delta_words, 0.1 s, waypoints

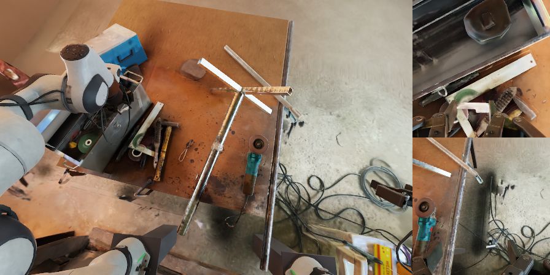R 494 522 38, 3 87 50, 99 4 -12, 88. L -387 697 384, -10 99 7, 79 3 61, 47. Camera 934, -3 94 33, 100 3 0

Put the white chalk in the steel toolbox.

L left 56 up 16 near 27 ccw 13 tipright 2 close 40
